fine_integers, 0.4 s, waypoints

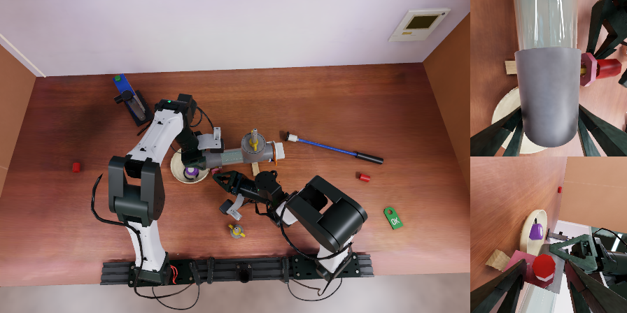R 273 66 81, 41 88 -25, -3 28 96, 48. L 338 122 76, -24 -27 -93, -96 -9 27, 58. Camera 37 15 903, 35 0 -94, -4 -100 -1
27307,6641,8088,3246,22080,16606,4771,33792,12175,7636,20787,-18372,-48,5791

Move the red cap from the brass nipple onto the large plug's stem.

27335,6611,7984,3241,22054,16634,1080,33401,12391,6436,20990,-18386,-708,4686
